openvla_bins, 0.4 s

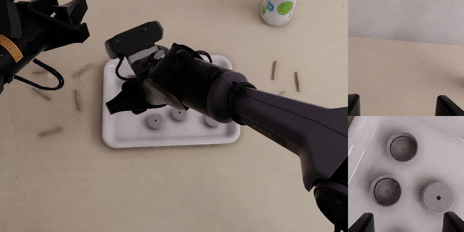R -47 -44 697, -23 3 97, 88 -42 23, 43. L -166 -169 600, 40 -64 65, 91 17 -38, 52. Camera 696, 3 -42 -91

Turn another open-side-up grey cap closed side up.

111 133 146 131 131 135 113 112 132 101 151 149 115 134
